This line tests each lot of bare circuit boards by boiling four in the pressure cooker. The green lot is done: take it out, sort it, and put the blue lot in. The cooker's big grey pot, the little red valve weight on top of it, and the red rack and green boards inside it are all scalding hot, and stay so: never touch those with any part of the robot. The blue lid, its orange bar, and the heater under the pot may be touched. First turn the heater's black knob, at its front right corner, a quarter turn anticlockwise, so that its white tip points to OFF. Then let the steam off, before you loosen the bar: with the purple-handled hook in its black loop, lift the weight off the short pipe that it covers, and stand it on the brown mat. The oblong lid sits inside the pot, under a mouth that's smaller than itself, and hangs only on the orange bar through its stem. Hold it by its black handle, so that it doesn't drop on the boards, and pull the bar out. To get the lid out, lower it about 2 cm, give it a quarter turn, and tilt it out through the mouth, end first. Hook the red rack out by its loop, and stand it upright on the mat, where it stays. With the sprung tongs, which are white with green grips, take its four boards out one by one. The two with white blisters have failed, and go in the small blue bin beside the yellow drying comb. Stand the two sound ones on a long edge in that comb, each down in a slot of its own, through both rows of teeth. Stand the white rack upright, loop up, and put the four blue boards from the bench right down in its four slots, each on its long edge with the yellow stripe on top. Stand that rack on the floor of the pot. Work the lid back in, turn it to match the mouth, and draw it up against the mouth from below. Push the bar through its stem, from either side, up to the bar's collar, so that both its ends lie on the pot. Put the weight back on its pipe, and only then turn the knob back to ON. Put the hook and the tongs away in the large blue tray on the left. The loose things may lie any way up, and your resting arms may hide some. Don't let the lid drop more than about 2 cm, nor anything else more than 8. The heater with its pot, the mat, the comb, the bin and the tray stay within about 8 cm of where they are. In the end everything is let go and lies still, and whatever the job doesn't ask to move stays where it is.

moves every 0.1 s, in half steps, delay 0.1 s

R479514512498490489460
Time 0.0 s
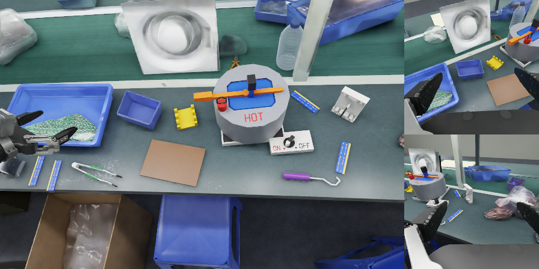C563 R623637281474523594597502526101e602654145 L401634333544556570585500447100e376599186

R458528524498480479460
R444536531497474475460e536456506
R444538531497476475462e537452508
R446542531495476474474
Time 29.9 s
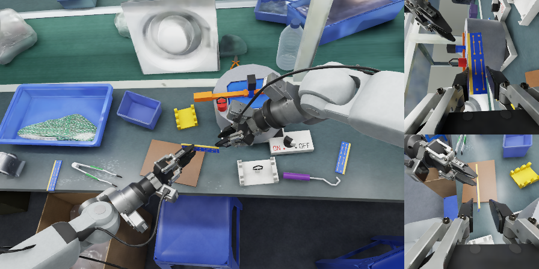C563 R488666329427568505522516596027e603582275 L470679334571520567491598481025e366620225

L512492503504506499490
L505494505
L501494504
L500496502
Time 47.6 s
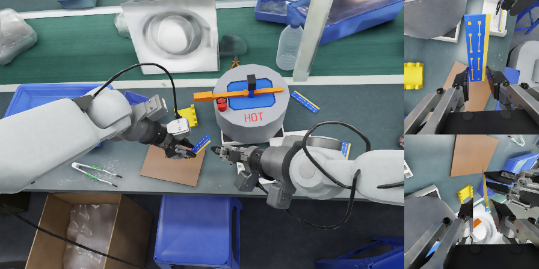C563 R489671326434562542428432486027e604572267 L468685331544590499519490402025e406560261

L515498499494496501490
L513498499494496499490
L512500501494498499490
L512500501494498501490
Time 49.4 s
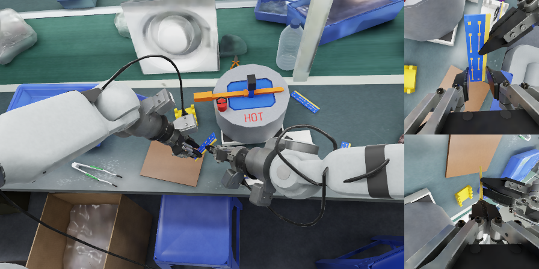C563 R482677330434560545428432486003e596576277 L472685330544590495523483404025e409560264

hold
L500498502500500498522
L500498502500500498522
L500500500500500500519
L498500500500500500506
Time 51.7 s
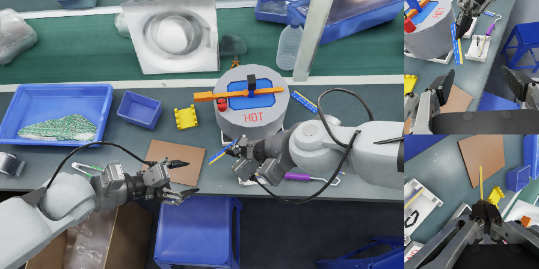C563 R495681327439573530442433546003e608583272 L471677310574562526530505405069e380574224

R531506507470520508497 L503506476506496491500
R532508505470522508497 L502504480506496493500
R532508505468522507497 L502504482504498493500
R534508505468520507497 L501504484504498493500
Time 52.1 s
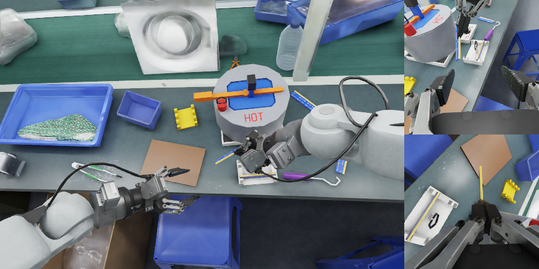C563 R501683326439577522454444569003e612587271 L472678306577556531532508406069e379574220

R533506507470520508497 L501502486506498493500
R533508507470522508497 L503502486504498493500
R534510505468522505497 L503502488503498495500
R536510506468522505497 L502502492
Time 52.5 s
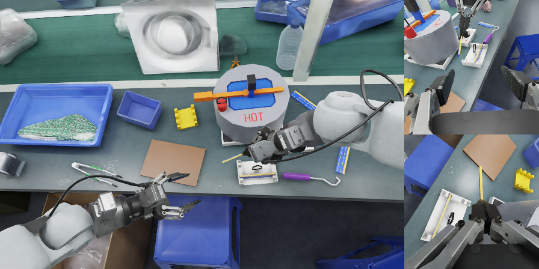C563 R506684326438577512467460586003e615591270 L472678304579551533533510406069e379575220

R536510506468522507497e517528496 L501502496
R538512506468524507497
R535510508468522507497
R534512505468522505497
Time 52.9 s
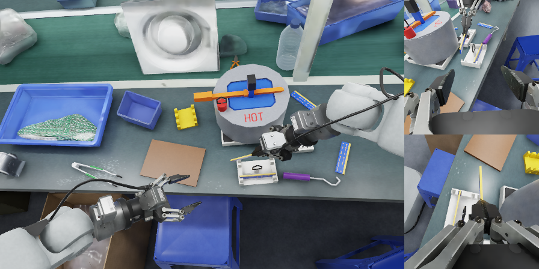C563 R511685326436577505481478596003e618595270 L472679303580550534534510406069e379575219

R535518508468522505497
R526528503479516504497
R519536506491508502497
R510530502496504501497
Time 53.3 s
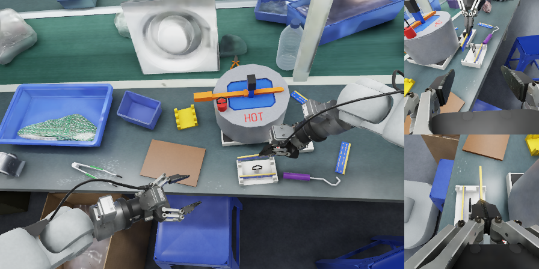C563 R516688326433574498494498600003e619599270 L472679303579550534534510406069e379575219

R507526504
R503520503
R504518501
R504516501
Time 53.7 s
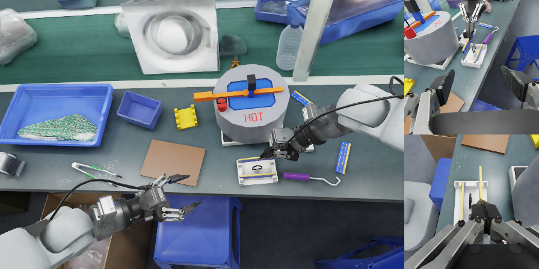C563 R517693326433574498496499600003e619601271 L472679303579550534534510406069e379575219

R503514503
R502514502
R502514502
R502514500
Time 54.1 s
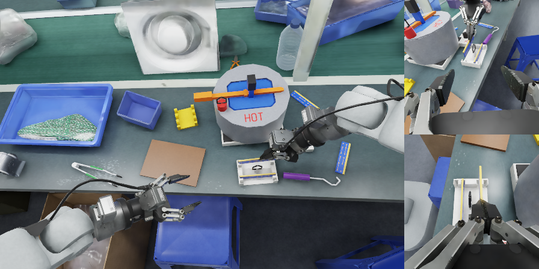C563 R517695326433574498496499600003e619602271 L472679303579550534534510406069e379575219

R504508501
R504504501
hold
hold
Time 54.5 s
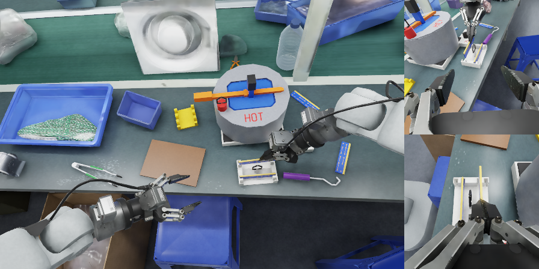C563 R517696326433574498496499600003e619602272 L472679303579550534534510406069e379575219

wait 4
R500508500
R498516500501502496497
R498524500
R497524495
R495518495
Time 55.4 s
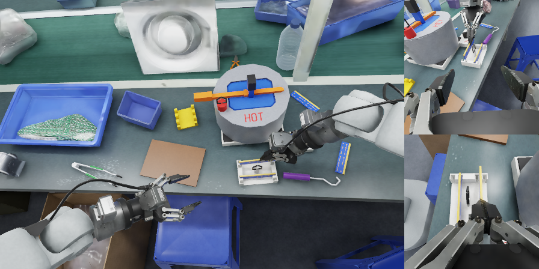C563 R517700327434575499497498600003e618603272 L472679303579550534534510406069e379575219

R490508498
R492506500500500500508
R494510501
R498512502
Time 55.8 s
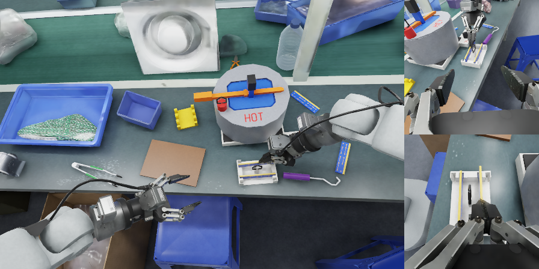C563 R517702326434575499497499600003e618604273 L472679303579550534534510406069e379575219

R498512500
R500514500
R500514500
R500510500500498500514
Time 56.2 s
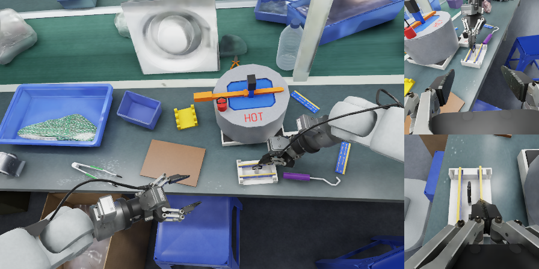C563 R517704326434575499497499600003e617605274 L472679303579550534534510406069e379575219

R500506500500500500506
hold
hold
hold
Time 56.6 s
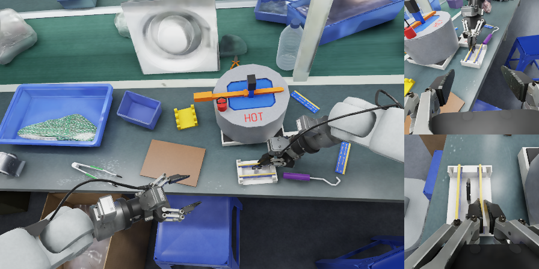C563 R517705326434575499497499600009e617605274 L472679303579550534534510406069e379575219

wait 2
R500466500
R500432500
R499420506502498498500
R501432504
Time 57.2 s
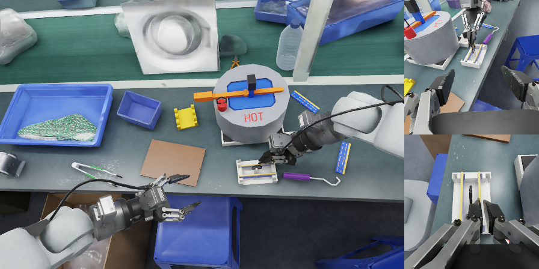C563 R517698326434575498497500600009e618603272 L472679303579550534534510406069e379575219

R523464505508488491500
R543486507511478486500
R557496510514474483500
R563500513515472479500
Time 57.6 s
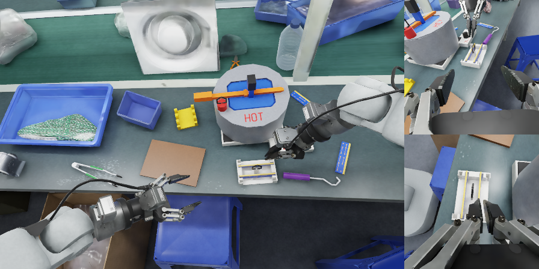C563 R523692326440580495486495599009e618597271 L472679303579550534534510406069e379575219

R565500514515472479500
R564500516517472479500e497488497
R566502514517472479540e501490494
R561498511514472481540
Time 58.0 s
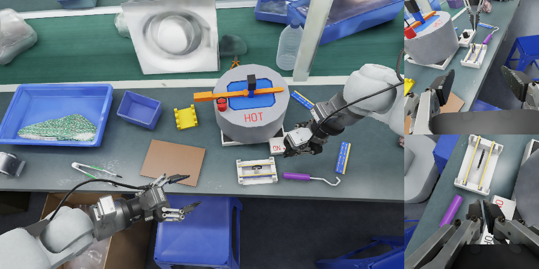C563 R536693328454589493464488593014e617593270 L472679303579550534534510406069e379575219

R563498513515472479540
R563500511515472479521
R563500509515472479509
R564502508515470479500
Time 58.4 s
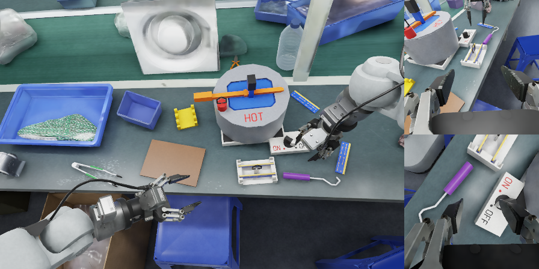C563 R549693331469595496444486582058e616590269 L472679303579550534534510406069e379575219

R562502507514470481500
R562502505514472481500
R564502506515472479500
R562502505515470479500
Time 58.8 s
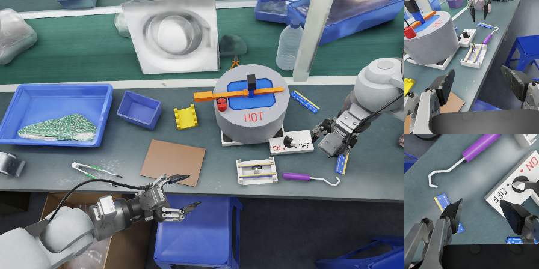C563 R563694333485599501426487566059e617587266 L472679303579550534534510406069e379575219

R554500505512474482500
R546500504509478486500e516504483
R538500504509482488500e516508485
R518500500506490493500
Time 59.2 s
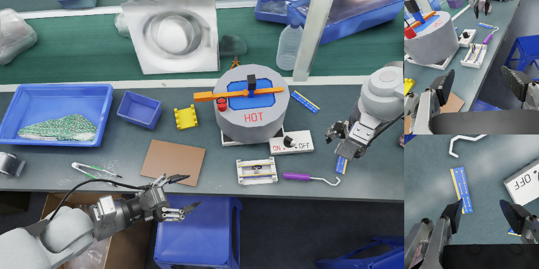C563 R574695334496600508414493551059e620586262 L472679303579550534534510406069e379575219

R513500499503490495500
R518498504506490493500
R520500502506492493500
R514500501503492495500
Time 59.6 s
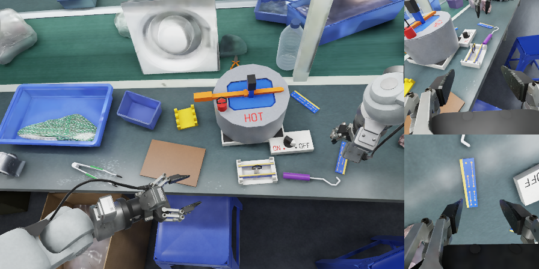C563 R577695335500599511411495546059e621587261 L472679303579550534534510406069e379575219

R512498501503494497500
R512498503503494497500
R512500501503494497500
R510500500503494497500
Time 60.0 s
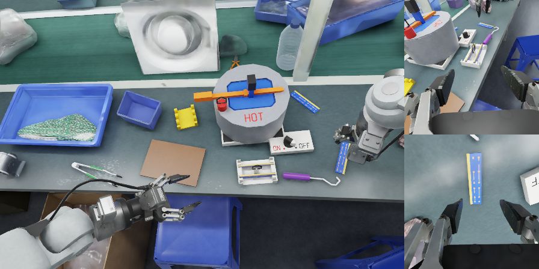C563 R580695335503599514409497541059e622587259 L472679303579550534534510406069e379575219

R510498500
R504498501
hold
hold
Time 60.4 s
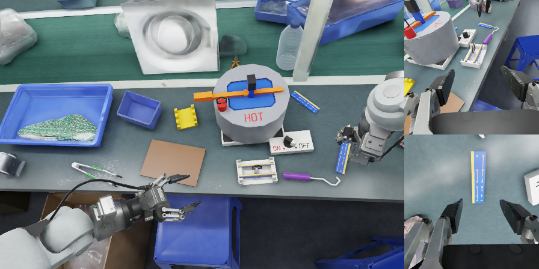C563 R582695335504599515408498539059e623587259 L472679303579550534534510406069e379575219

hold
R503518505500498498484
R505540507500496498483
R505556505498498500488
R505556505
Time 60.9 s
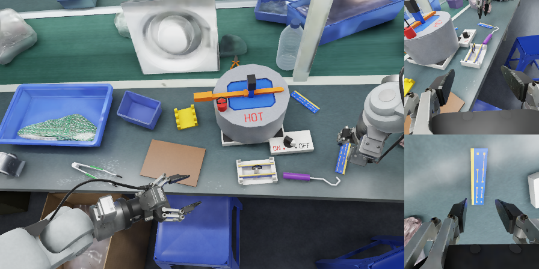C563 R582700336504599516407498537044e622589260 L472679303579550534534510406069e379575219

R505548507
R505544507
R505530507
R503520503
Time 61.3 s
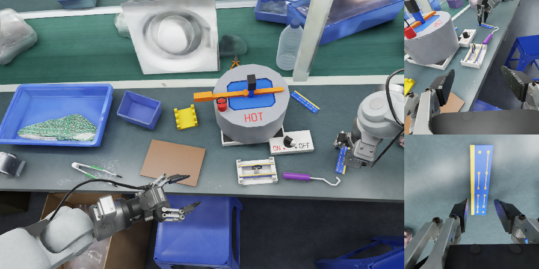C563 R583709337504599515407498537043e621592264 L472679303579550534534510406069e379575219

R502508502500500498460
R502508502500500498460
R500506500500500500468
R500504498500500500476
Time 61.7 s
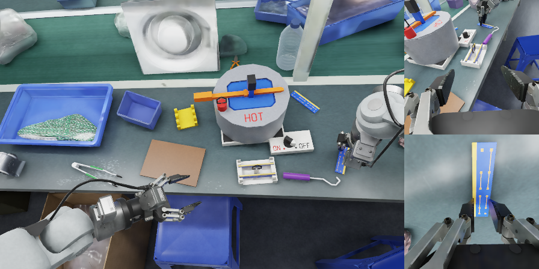C563 R583709338504599515407499537025e621593265 L472679303579550534534510406069e379575219

R500502498500502500476
R500502498500502500476
R495474497498504502490 L511498504507506506460
R491444494497506503490 L525496507516514514460
R491434504500504502490 L527492508516514514468
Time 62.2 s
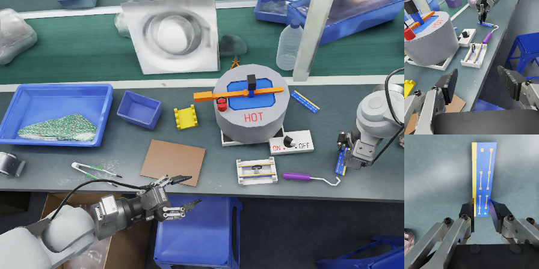C563 R583707337504599513408499539025e621592264 L474679304579552533531514406050e379576220

R476450499492516507490 L530492511519516514487
R461466490485528511490 L536494512522520519500
R458470495483532511490 L542490513524522522500
R460476496483532511490 L542488513524524520500
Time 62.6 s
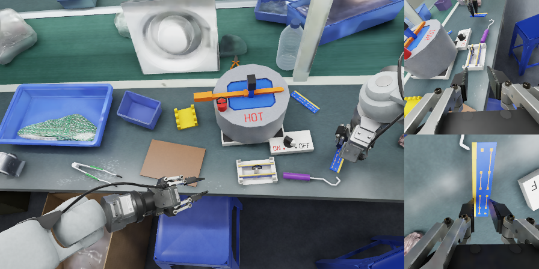C563 R576698334499600505415497552025e619588265 L479678306576557531516530406028e376580223

R458480495483532511490e483502523 L542488513524524520500
R459482491483534511490 L540490515524522520500
R457480493483534513490 L540488515524522520500e488534536
R457480493483532513490 L543490511524522522500e497520544
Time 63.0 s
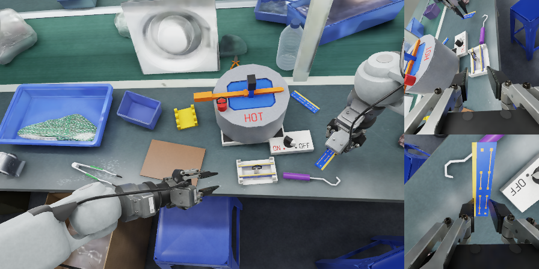C563 R567694331490599493430498572025e615588269 L487676309571563530495547412028e374584229

R457482493483532513490 L543490511524522522500
R457482491483532513490e479488514 L543490509524524522500
R459482489481532510490e479486512 L541494511524524522500
R465480491482532508490 L540494515524524522500
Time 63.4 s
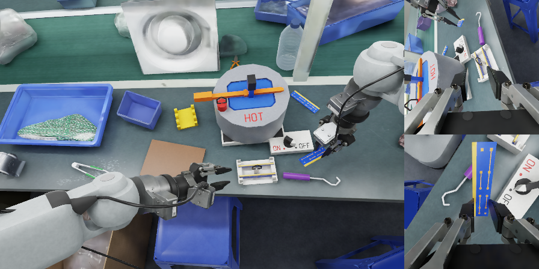C563 R557690328477596483449503586025e613588271 L495674312566569531474559424028e377582239

R461482490481532510490 L537494516524522522500
R455484488481534512490 L537494516524522522500
R455482488483534513490e496496501 L540494515524522522500
R458480487483532513490e496492499 L539492517524522522500
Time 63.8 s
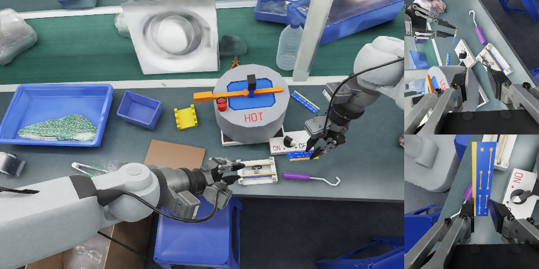C563 R548686326465591477470512595025e611588272 L503673315560573533453565440028e388571249

R462482488481532510490 L540492515524522522500
R458484487481532512490 L539492517526522522500
R460486485483528511490 L536492514522520519500
R466488487486524509490 L530492513519518516500
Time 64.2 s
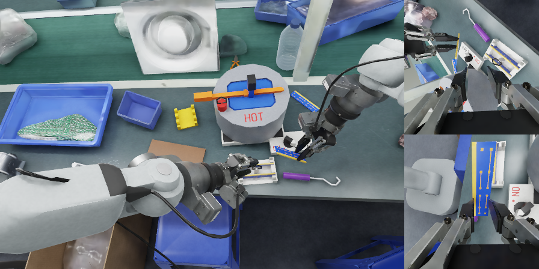C563 R540682323452584476491523597025e612588272 L511671318554576536435565460028e400562256

R470488487488518508490 L524494511516514514500
R485494493493510505490 L514496509509506508500
R485494493495508505490 L511496506507506508500
R483494494495510505490 L511498506509506508500
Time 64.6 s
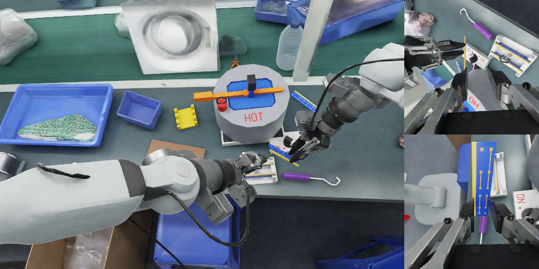C563 R535680322445580476501529596025e614589271 L515670319551577539427562471028e407558259

R485496493493510505490e501494496 L513496507509508506500
R487496493493508503490e498492498 L511496506507506506500
R491498496496508501490 L511496506505504505500e524486501
R489494496495506503490 L511496506507504506500
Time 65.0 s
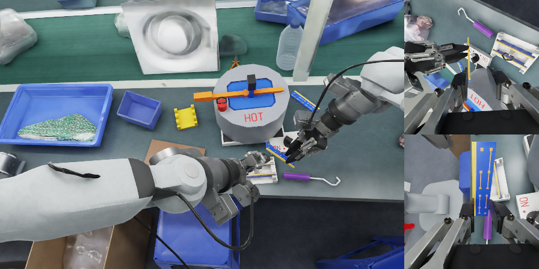C563 R533679321441578477507533594025e615589270 L517670320549577540423560478028e411556260

R489494496495506503490 L511496506507506504500
R491494496497506503490 L509496506505504503500
R495498497 L505496503
R497498497e496492499 L502498502
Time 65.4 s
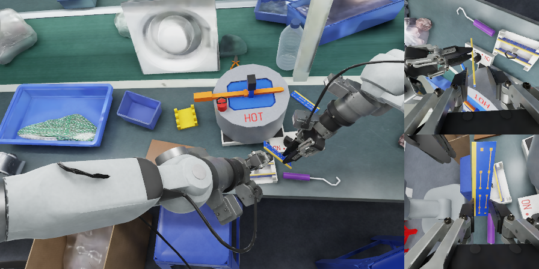C563 R531678321439576478510535593025e615589269 L519669321548577542421559482028e415554260

R496498499e493490503
hold
hold
hold
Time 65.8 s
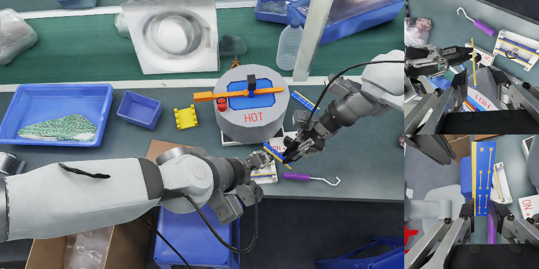C563 R531678320438576478511536593025e615589269 L519669321548577542421559482028e416554261

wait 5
L517514514498498502491
L533528526496494501491
L535536526498496502494
L530534521
L516522510498500500479
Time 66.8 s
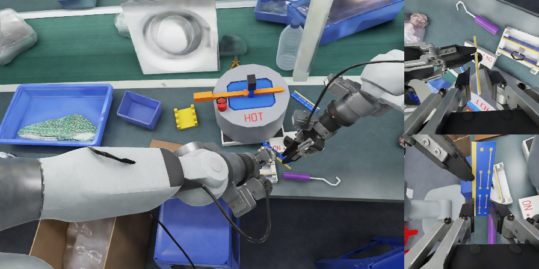C563 R531678320438576478510536593025e615588269 L524674325546578542421558479020e422555268

L507508504498500500480
L502500498500500500488
hold
hold
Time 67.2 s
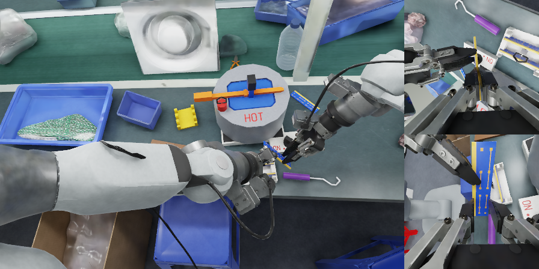C563 R531678320438576478510536593025e615588269 L525676326545579542421557479003e425556271

hold
R500500500500500500521
R500500500500500500521
R500500500500500500519e494492501
R500500500500500500506e494492501
hold
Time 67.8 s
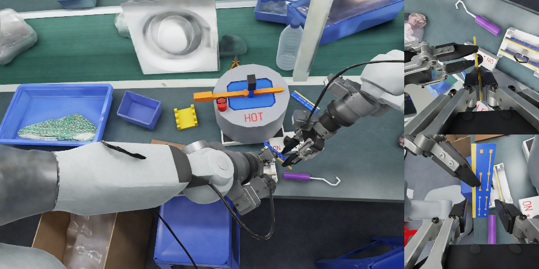C563 R530678320438575478510536593045e614588269 L525676326546578542421557479003e425556271

hold
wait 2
R517478506
R534452513
R546438526
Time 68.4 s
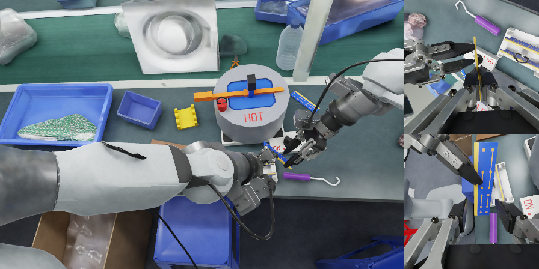C563 R532676320439575477510536593045e615587268 L525676326546578542421557479003e425556271

R545438520512508501524 L496504499491492496498
R545438510520514502524 L491508496479484491498
R531448497518510504517 L492508498481486492498
R528450494518510504505 L494508499483486492498
